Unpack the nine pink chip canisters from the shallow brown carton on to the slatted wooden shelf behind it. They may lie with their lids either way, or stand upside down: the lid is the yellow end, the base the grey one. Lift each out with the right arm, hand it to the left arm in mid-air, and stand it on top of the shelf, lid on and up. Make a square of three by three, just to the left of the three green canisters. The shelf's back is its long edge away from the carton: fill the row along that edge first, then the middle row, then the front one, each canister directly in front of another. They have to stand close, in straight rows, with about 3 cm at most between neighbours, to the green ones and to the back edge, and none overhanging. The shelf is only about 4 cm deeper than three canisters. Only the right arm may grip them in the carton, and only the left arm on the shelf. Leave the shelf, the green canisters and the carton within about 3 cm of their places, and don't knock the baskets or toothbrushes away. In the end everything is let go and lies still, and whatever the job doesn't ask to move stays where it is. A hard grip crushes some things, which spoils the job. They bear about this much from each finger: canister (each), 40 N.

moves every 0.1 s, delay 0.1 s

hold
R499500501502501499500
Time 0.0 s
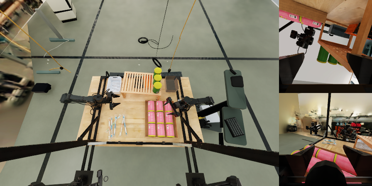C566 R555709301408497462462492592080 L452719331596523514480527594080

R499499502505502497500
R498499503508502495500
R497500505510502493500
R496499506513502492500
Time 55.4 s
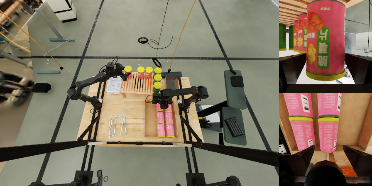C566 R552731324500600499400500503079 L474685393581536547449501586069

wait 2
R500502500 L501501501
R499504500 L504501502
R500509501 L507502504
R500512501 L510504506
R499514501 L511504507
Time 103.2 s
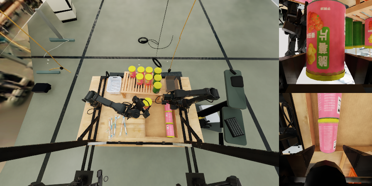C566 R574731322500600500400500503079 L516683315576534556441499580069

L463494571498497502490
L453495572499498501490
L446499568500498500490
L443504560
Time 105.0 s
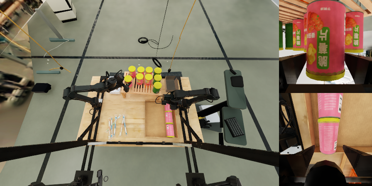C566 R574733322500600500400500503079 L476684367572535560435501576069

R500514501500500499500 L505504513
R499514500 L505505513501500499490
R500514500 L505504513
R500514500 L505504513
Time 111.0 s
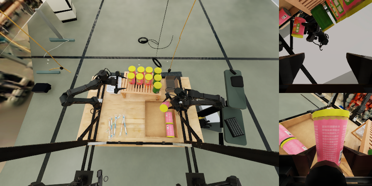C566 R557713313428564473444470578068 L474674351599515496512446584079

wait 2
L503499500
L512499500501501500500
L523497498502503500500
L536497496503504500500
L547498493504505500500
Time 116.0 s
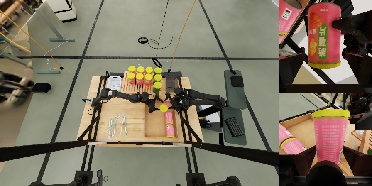C566 R557713313428564473444470578068 L551702308595518473532432566079

L510502496
L510500497
L509501498
L507500498
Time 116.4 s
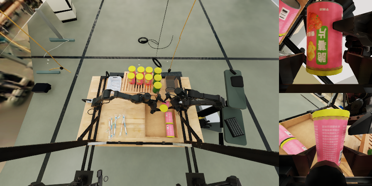C566 R557713313428564473444470578068 L555703307595518473532432566079

L505501498499500500492
L502501499499500500492
L501500499500500500484
L500501500500500500484
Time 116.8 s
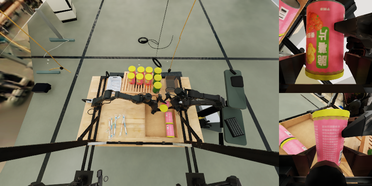C566 R557713313428564473444470578068 L556703306594518473532433566071

R500500501500500500514 L500499500500500499484
R500500501500500500512 L500500500500500500492
R502504503500500500510 L499498499500500500492
R503507504 L499496498500500500492
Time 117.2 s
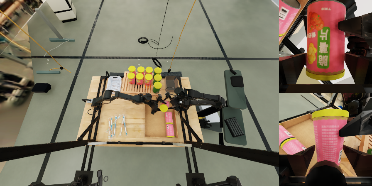C566 R557713313428563473445471578078 L556703306594518473532433567069

R505509506 L497494496
R505510508 L495491493
R506511508 L494490492
R506511508 L494489492
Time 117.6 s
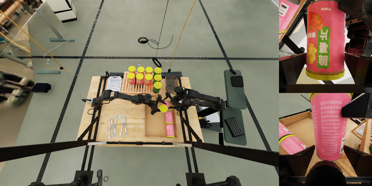C566 R559717316428563473445471578079 L555701305594518473532432566069

R506511505501498499500 L493489494498498500490
R506510502503497497500 L492490496497496500490
R506509495506493494500 L490493499493491500490
R506507491508491491500 L489494503489487500490
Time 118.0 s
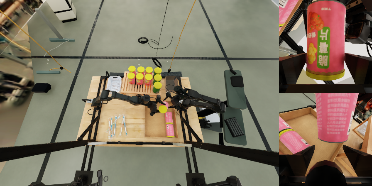C566 R562720317430566472440468574079 L552697302596518478528435571069

R506505488509490491500 L488495506487485500490
R506506488509490490500 L487494506487484499490
R506506489509490490500 L487494506487484499490
R506506488510489490500 L487495506487484500490
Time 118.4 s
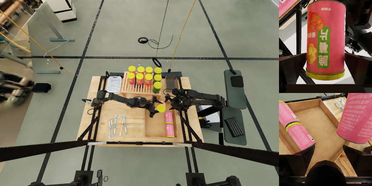C566 R564722312442577472428469562079 L547695305599515495513446583069

R506506488510489490500 L487493506487484500490
R507506488509489490500 L487494506488484500490
R506506488509489490500 L487495506487484500490
R506505488509489490500 L487496505487484500490
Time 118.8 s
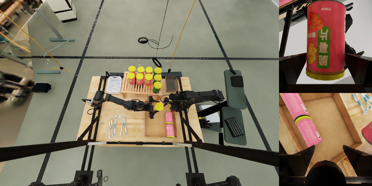C566 R566725307460588475415474545079 L542693307597516515492461592069

R506505489509490491500 L487495506488484500490
R506505490509491491500 L488495505489486500490
R504504493506494494500 L492495504492490500490
R503503493505494494500 L493496504493491500490
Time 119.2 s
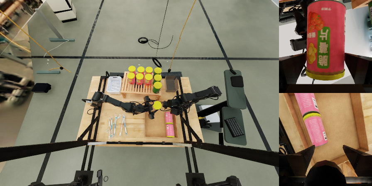C566 R568727303474595482407481530079 L537691309592520533473475593069

R504504493506493494500 L492497503492490500490
R505504493506493493500 L491497503492490500490
R503502496504496496500 L494497502495494500490
R502501496503497497500 L496498502496495500490
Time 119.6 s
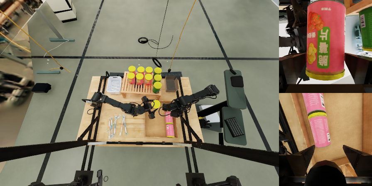C566 R570728300484598487403487520079 L534690311587524543460483590069

R502502495504496496500 L496497502495494499490
R503503495504495495500 L494498503494493499490
R503502496504495495500 L495499502495494500490
R502502497503496496500 L496499502496496500490
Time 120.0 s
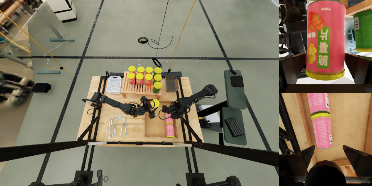C566 R571729299489599491401491514079 L532689312584526548453488588069

R502502497503497497500 L498499501498497500490
R502502496502497497500 L499499500
R502502496503497497500 L499498500499499500490
R502501496503497497500 L499500500498499500490
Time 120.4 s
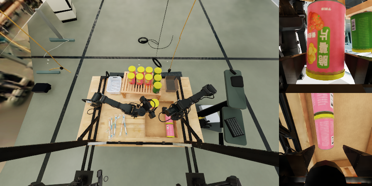C566 R571730297494600495400495509079 L531688312582528551450490586069

R502501497503497497500 L499500500498498500490
R502502497503497497500 L499500501
R502502496502498497500
R502501496501498498500
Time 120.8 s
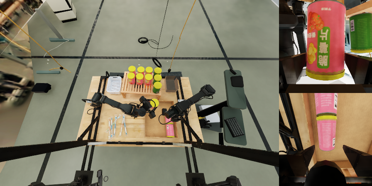C566 R572731295498600499400498504079 L531688312581529552448492585069

R502502497501498498500
R502501497
R501501498
hold
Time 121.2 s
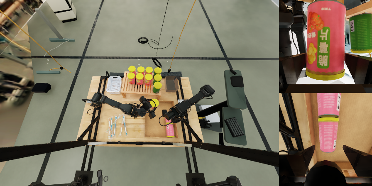C566 R573731294500600499400500502079 L531689312581529552448492585069

hold
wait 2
L496497512499499500490
L485494541497495500490
L471492571495492500490
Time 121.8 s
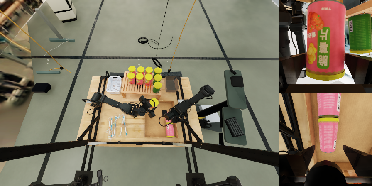C566 R573731294500600499400500502079 L530688316580529552447493585069

L459492584493490500490
L456495574493490500490
L467498548495493500490
L485499519
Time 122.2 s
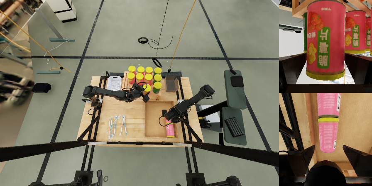C566 R573731294500600499400500503079 L515685346572534560436500577069

L497500503
hold
hold
hold
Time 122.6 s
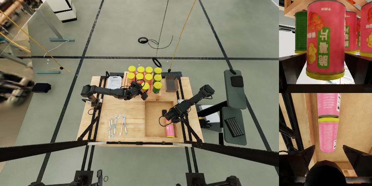C566 R573731294500600500400500503079 L513685348571535560435501576069

hold
R500501500 L502500501
R500503500 L503501502
R500509500 L506503505
R500512500 L508504507
R500514500 L510505508
R500515500 L510504508
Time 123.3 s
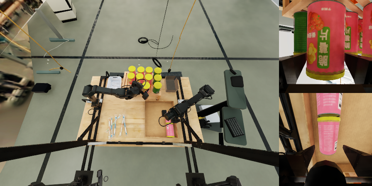C566 R573735294500600499400500503079 L515686351571535560435501576069

R500515500 L511505508
R500514500 L510506509
R500514500 L508507507
R500515500 L507508505
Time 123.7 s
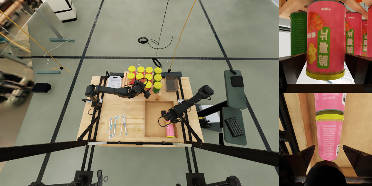C566 R573741294500600499400500502079 L519689354571536560435501576069

R500512500 L504508503
R500511500 L502506501
R500506500501501500492 L500503500501500500514
R500503500501500500492 L500502500501501500511
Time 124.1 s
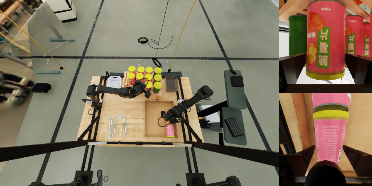C566 R573745294500600499400500503077 L520691355572535560435502576070

R500501500500500500484 L500501500500500500509
R500501500500500500484
R500499501500500500484 L497499497
R501497501500500500492 L494498495
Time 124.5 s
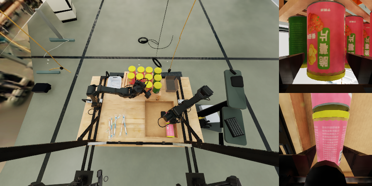C566 R573745294500600500400500503067 L520691355572535560435501576079

R500492500500500500492 L491497493
R499488500500500500492 L490496492
R499485499 L489496492
R500485499 L489496491
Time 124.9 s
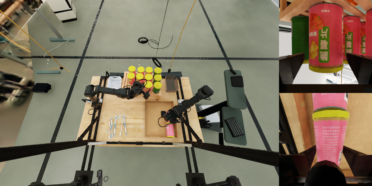C566 R573741294501600500400501503067 L516689352572535560435501576079

R500485500 L491496491
R499485500 L494495490
R499485500 L498493490
R499485500 L501492490
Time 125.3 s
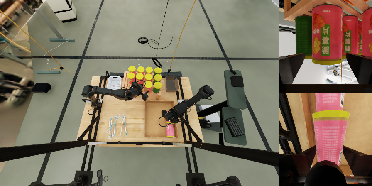C566 R573736294501600500400501503067 L514688348572535560435501576079

R500485500 L503492489
R500486500 L503492489
R500485500 L504493488
R500485500 L504492489
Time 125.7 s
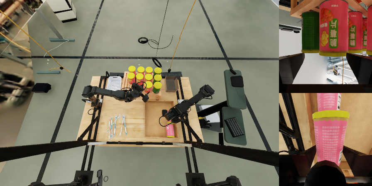C566 R573730294501600500400501503067 L515684344572534560435501576079

R498486499498503502490 L503492490501502500500
R497488498496505503490 L503493490503504500500
R494490496493509507490 L504493491505508499500
R492491494491512509490 L503494491508510499500
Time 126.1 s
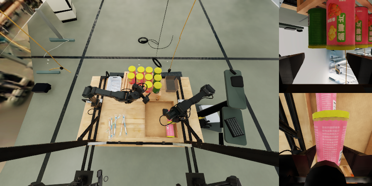C566 R572725294497600497400497508067 L516681340574533559438499579079

R491492493491515510490 L503493490509512499500
R491493493490515510490 L503493491509512499500
R491492493490515511490 L503493491509512498500
R491492494490515511490 L504494491509512498500
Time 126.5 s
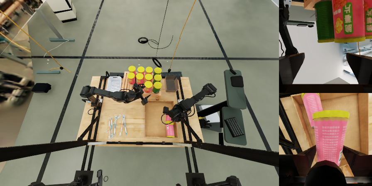C566 R568722291479597485406485531067 L518678335585524547454489588079

R491492494490515510490 L503493491509511498500
R491492494490515510490 L503493491509511499500
R491492494490515511490 L503493491509512499500
R491492495490515511490 L503494490509512499500
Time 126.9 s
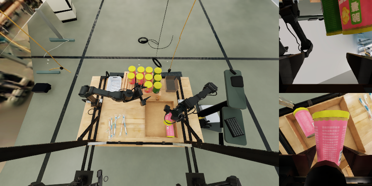C566 R565719288462590479418477552067 L519675332592517535469479593079

R491492494489515510490 L503494490509512498500
R491492494489515510490 L503494490509512498500
R491492494490515511490 L503494491509511499500
R491492495490515511490 L503494491509511499500
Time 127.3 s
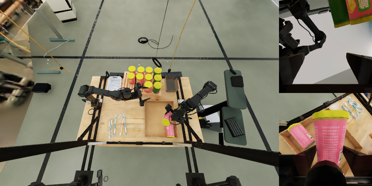C566 R562716286447581477432475569067 L521673329597512522482470594079

R491492495490515510490 L503493490509512499500
R491492495490515510490 L502494490509512499500
R495495497494509506490 L501496494505507499500
R498497499498503502490 L500498498
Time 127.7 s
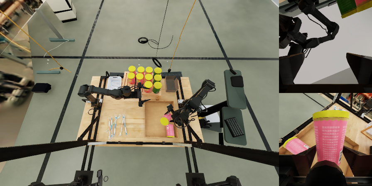C566 R558713284432570480451476584067 L522671325599509508497460591079

L500500500
hold
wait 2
L505504496501502500500
L517512481505507500500
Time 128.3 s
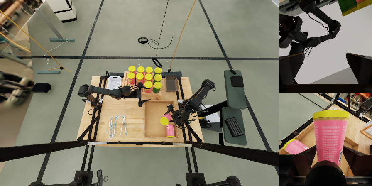C566 R558713284431570480452477585067 L522670325599509507497459591079

L530524463511514500500
L538536447515520499500
L539546438517523498500
L534551436517523497500
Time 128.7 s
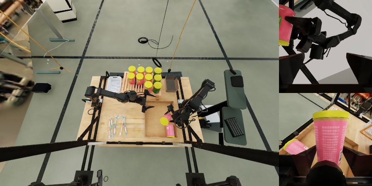C566 R558713284431570480452477585067 L535684305598509483519444581079

L526550440516521496500
L516542451513517496500
L508527470508511497500
L503511488503504498500
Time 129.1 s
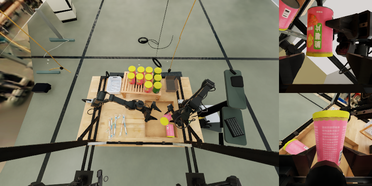C566 R558713284431570480452477585067 L542702285591509460535430563079

L502502498
hold
hold
hold
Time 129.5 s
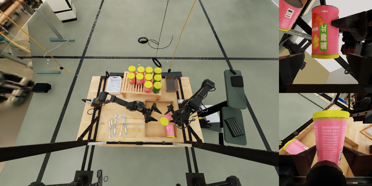C566 R558713284431570480452477585067 L542702284591508460534430562079

hold
L501500499
L503500499
L508500497
L511500496499500501500
L512500494
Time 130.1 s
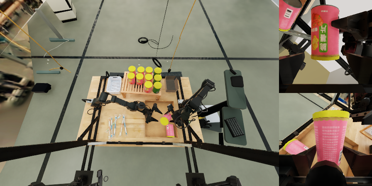C566 R558713284431570480452477585067 L544702284591508460534430563079

L513501495
L512501496
L511500496
L511500496
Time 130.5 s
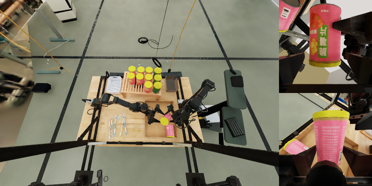C566 R558713284431570480452477585067 L549703282591509460534430563079

L510500495
L510501495
L510501496
L509501497
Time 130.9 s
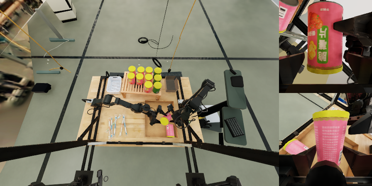C566 R558713284431570480452477585067 L553703279591509460535430563079

L507500496
L504500498500500500492
L502501499500500500492
L501500500500500500484
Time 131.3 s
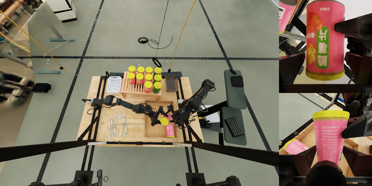C566 R558713284431570480452477585067 L556703278591509460535430563075

L500500500500500500484
R500501500499500500514 L500500500500500500484
R500501501500500500512 L500500501500500500492
R502503502500500500510 L498499499500500500492
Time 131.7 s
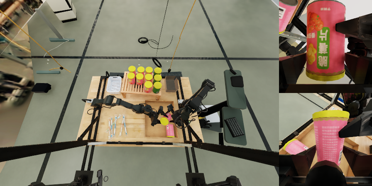C566 R558713284431569480452477585078 L556704278591509460535430563069

R505506504 L497499499500500500492
R507509506 L493500495
R507510507 L490499493
R508511507 L488500492
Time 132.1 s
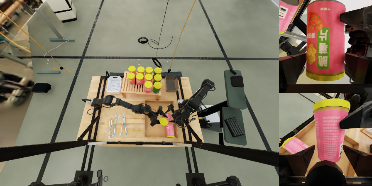C566 R560715286431569480452477585079 L554704278591510460535430563069

R508511507 L488500493
R507510504501498499500 L488498495
R506510501503496497500 L487498496
R506508495505492495500 L487496499
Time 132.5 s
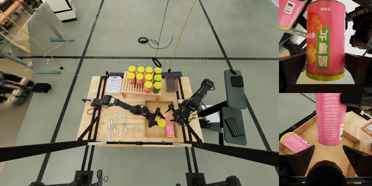C566 R563719288432570480451477584079 L549704275591510460535430563069

R505507490507489493500 L487496502
R505506487509487491500 L488495504
R504506487509486490500 L488495505499499500490
R504507488509486491500 L487494505496496501490
